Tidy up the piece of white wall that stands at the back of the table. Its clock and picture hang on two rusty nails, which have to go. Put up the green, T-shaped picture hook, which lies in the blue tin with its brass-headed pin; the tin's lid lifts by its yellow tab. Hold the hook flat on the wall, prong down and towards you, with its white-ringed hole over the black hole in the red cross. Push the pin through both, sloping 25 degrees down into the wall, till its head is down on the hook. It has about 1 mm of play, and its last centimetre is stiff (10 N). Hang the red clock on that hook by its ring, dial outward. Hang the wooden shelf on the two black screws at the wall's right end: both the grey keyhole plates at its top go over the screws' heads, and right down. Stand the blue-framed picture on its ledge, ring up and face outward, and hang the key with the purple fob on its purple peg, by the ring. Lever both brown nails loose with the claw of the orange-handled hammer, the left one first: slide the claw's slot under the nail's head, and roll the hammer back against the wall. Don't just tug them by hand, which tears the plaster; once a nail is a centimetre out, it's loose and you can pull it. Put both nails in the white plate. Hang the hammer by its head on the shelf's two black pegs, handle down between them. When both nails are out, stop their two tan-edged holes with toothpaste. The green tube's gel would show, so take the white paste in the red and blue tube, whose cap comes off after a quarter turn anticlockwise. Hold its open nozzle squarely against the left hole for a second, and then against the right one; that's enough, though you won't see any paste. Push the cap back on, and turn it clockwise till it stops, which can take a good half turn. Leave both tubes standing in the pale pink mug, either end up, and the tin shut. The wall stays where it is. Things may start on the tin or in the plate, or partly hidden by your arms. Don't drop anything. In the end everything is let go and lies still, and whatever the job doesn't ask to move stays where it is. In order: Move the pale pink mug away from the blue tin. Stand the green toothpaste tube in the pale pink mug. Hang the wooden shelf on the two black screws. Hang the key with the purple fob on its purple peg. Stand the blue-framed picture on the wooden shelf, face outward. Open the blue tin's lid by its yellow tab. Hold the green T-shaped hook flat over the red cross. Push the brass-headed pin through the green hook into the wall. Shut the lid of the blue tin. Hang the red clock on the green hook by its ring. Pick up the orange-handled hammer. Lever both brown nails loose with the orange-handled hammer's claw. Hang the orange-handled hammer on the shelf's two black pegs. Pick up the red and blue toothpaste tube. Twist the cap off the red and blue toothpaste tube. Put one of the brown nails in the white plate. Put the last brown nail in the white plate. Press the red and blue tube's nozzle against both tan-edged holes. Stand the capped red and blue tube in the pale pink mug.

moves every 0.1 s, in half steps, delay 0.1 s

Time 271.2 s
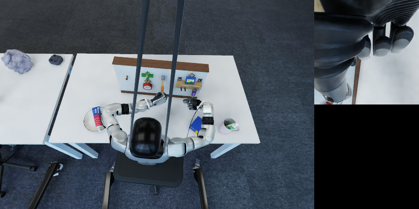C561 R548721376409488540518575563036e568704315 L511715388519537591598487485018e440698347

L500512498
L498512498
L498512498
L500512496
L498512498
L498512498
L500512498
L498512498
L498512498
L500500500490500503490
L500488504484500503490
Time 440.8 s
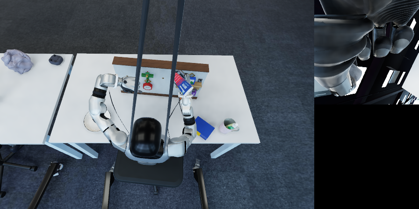C561 R528665386413459526549429551016e552720325 L475681369514599507599486492039e431676339

R545456485504494532490
R537462487504494526490
R541464485504494528490
R547462482506492532490e485498513
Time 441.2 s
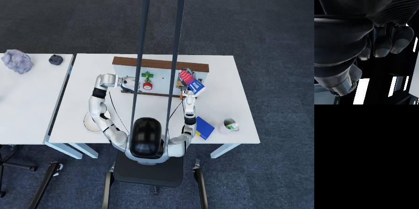C561 R535658384421443523560437550016e551720327 L475681368515599507599486492039e430676339

R535470487506494526490e485500511
R539472485506492526490
R545470483506490530490
R559468479509488537490
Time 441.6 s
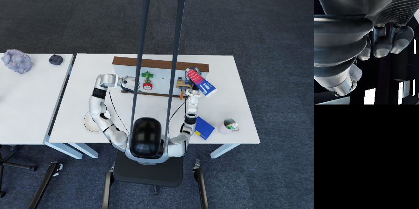C561 R544652381433427517569448550016e549719329 L475681368514599507599486492039e430676339

R563470479511488539490
R565476479511486539490 Le502510506
R562478477513484539490 Le502510506
R560484477515484537490
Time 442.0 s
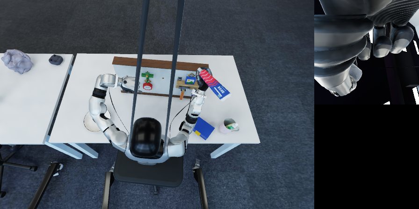C561 R557646376454411506578463551016e547718331 L474682369514599507599487493039e430677339

R560486477515484537490 L500494498
R558492477517484535490
R558494477519484535490 L502498498
R554500478519484535490 L504498498
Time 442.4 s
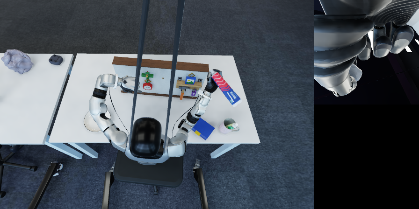C561 R570645371478403494582478554016e545717333 L474682369514599507599487493039e431678340

R554502476521484535490 L504498498
R552506476523484532490
R552508478524484530490
R551514480524484530490
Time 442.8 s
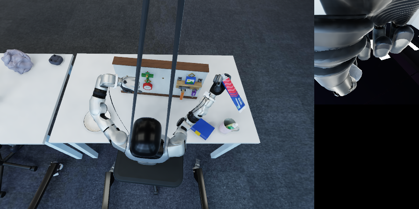C561 R582647366503402479581491557016e543716334 L474682369514599507599487493039e431678340

R549516480526484528490
R545520481526484528490
R545522479528484528490
R541526481530484526490
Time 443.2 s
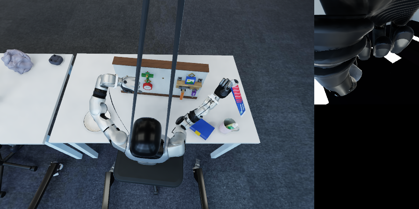C561 R594652361527410465578499562016e542715336 L475682369514599507599486493039e431678340

R541528483530486526490
R539532485530486524490 Le504508506
R537536487532486524490 Le504510506
R533540487532488524490
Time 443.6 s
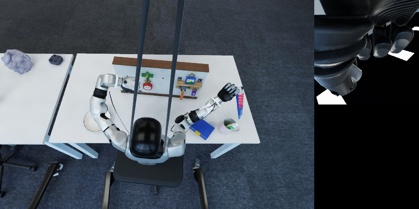C561 R603659357544424453575503566016e541714336 L475682369514599507599486492039e431678340

R531540490532488524490 L496498500
R527540492532490520490
R522532496529492516490
R514524501523494510490
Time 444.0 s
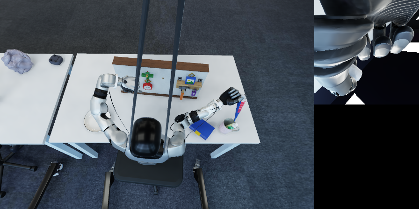C561 R612671353561447441571503570016e540714337 L475681368514599508599486492039e431679340

R506514504517494507490
R500506506514494501490
R497500508512496499490
R495494510510496497490
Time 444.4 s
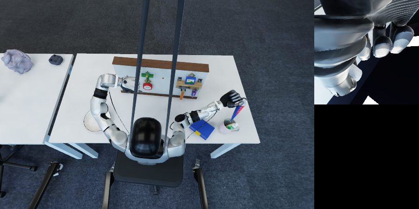C561 R615678352566458437570503571016e540713337 L475681368514599507599486492039e431679340

R495488508508496495490
R493488511506496494490
R493486511506496494490
R493484511506496494490
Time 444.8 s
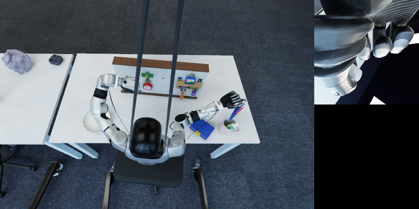C561 R616681352567464436570503572016e540713337 L475681368514599507599486492039e431679340

R493480509503496492490
R491474509503496490490
R489470509501498488490
R487468511499498488490
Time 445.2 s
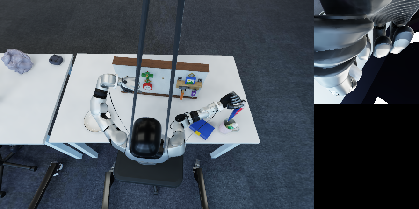C561 R617683352569467435569503572016e540713337 L475681368514599507599486492039e431679340

R487466511499498486490
R487466511499498486490
R487466511499498486490
R487466511499498486490
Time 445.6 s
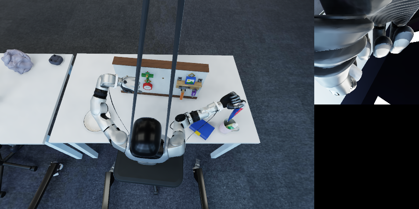C561 R617683352569468435569503572016e540713337 L475681368514599507599486492039e431679340

R487466509499498486490
R487466509497498486490
R487466509497498486490
R487466509497498486490
R487466509499498486490
R487466509499498486490
R487466509499498486490
R487466509499498486490
R487466509499498486490
R487472509497498490490
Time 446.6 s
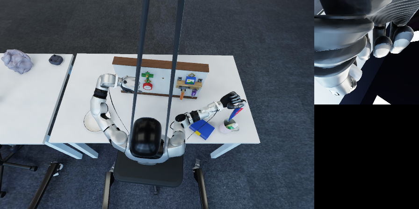C561 R616681352568466435569500572016e540713337 L475681368514599507599486492039e431679340

R490482507498498494490
R496490502
R498494502
R498496502
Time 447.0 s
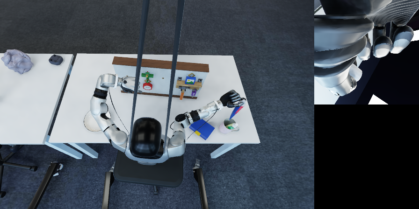C561 R615679353568464436569499573016e540713337 L475681368514599507599486492039e431679340

R498496502
R498496502
R498496502
R498496502
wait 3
R504528494500506502490
R507558487498512504490
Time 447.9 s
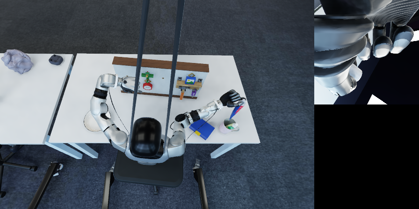C561 R615679353567463435569499572016e540714337 L475681368514599507599486492039e431679340

R507558487498510504490
R505566492498506504490
R503568492500504504490
R504558496
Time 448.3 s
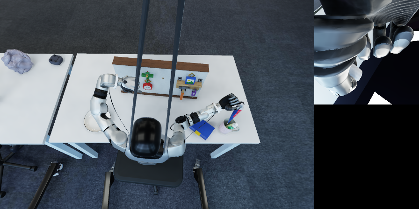C561 R616688351564462433573501568016e540716335 L475681368514599507599486492039e431679340

R502550498
R500548498
R500550496
R500536496
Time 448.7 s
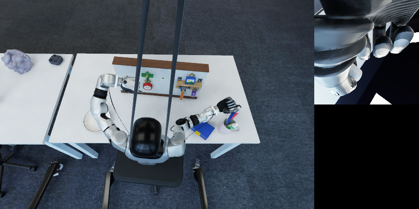C561 R616697351564463433573502568016e541719333 L475681368514599507599486492039e431679340

R502530496
R502528496
R502528496
R504526494
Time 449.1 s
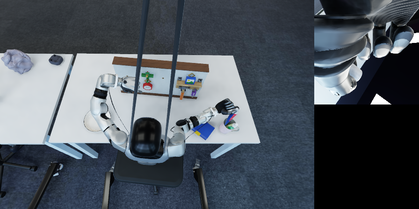C561 R616701352564463433573502569016e541721332 L475681368514599507599486492039e431679340

R503524492
R503524492
R503524492
R504520494
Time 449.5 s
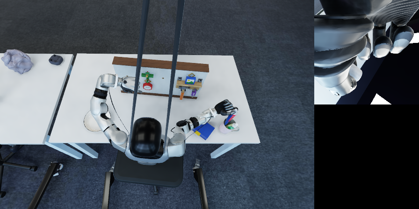C561 R616704352564463433573501569016e542721331 L475681368514599507599486492039e431679340

R503512492
R503508492
R503506492
R503506492
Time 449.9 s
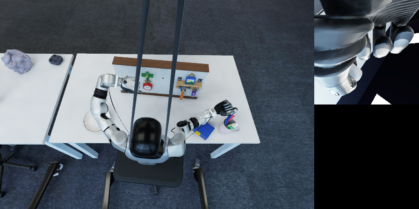C561 R616705352564463433573501569016e542721331 L475681368514599507599486492039e431679340

R503506492
R503506492
R503506492
R503506492
R502504494
R502502496
hold
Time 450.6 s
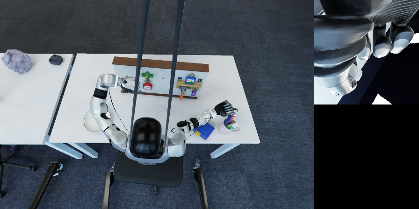C561 R616706351564464432573502568016e542722330 L475681368514599507599486492039e431679340

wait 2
R500506498
R500512498
R500512500
R500516502
R500518502
R500516500
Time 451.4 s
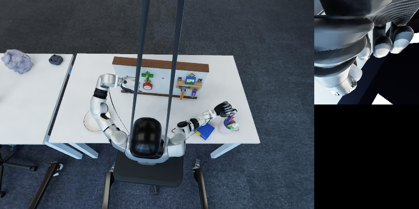C561 R616708351564463432573502568016e543722330 L475681368514599507599486492039e431679340

R500516500
R500516500
R500516500
R500516500
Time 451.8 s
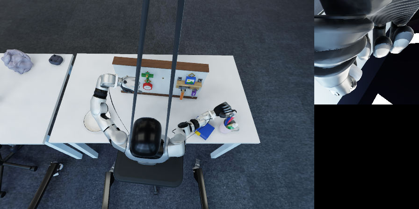C561 R616710351564463432573502568016e544722329 L475681368514599507599486492039e431679340

R500518500
R500516500
R498516502
R498518502
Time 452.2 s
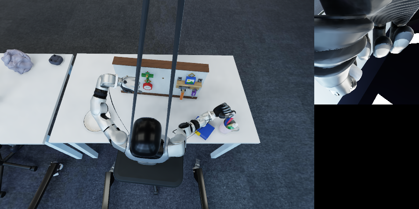C561 R616712351564463432573501568016e545723328 L475681368514599507599486492039e431679340

R500516502
R500518502
R498518502
R498518502
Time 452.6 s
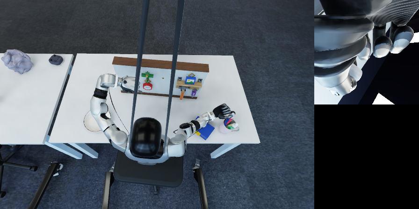C561 R616715350563464432574501568016e546722328 L475681368514599507599486492039e431679340

R498512504
R498508504
R498504504
R498504504
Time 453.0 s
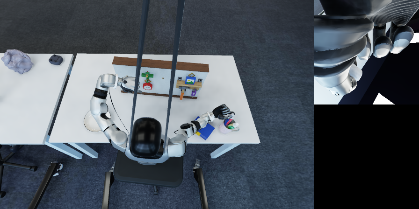C561 R616716350563464432574501568016e547722327 L475681368514599507599486492039e431679340

R498504502
R498504502
R498504502
R498504502
R498504502
R498504502
R498504502
R498504502
R498504502
R498504502
R498504502
R498502502
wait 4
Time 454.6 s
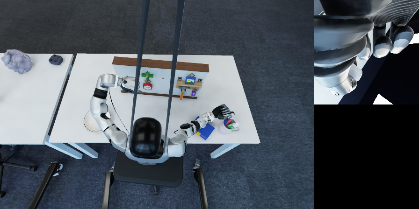C561 R616716351564464432573501568016e547723327 L475681368514599507599486492039e431679340

R500502500500502500525
R500502500502502500525
R500502500500500500518
hold
hold
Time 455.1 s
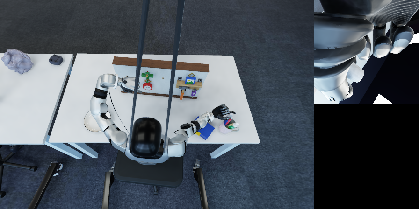C561 R616716351564464432573502568033e547722327 L475681368514599507599486492039e431679340

hold
hold
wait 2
R479488514
R458476527
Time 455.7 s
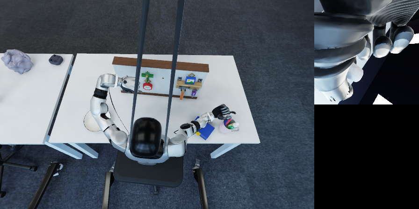C561 R615716351564464432573502568033e545723328 L475681368514599507599486492039e431679340

R447458536
R452442534
R459432535
R461426537
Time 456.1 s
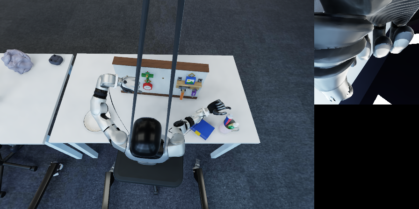C561 R606709358564465432573502568033e537722332 L475681368514599507599486492039e431679340

R476448524
R487472513
R496490506
R496492506
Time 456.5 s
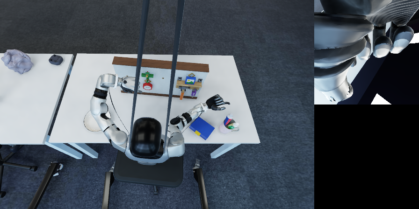C561 R604703360563464432574502567034e533720335 L475681368514599507599486492039e431679340

R494492506
R496492506
R494492506
R497492508
R497492508
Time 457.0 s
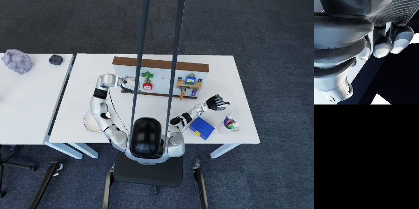C561 R604703360563464432574502567034e533720335 L475681368514599507599486492039e431679340

R495492508
R495492508
R497492508
R495492508
R497492508
R497492508
R495492508
R495492508
R495492508
R495492508
R497492508
R496494506
R498498504
R498498504
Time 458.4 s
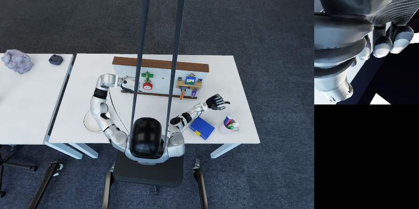C561 R603702361563464432574501568034e533719335 L475681368514599507599486492039e431679340

R498498504
R498498504
R498498504
R498498504
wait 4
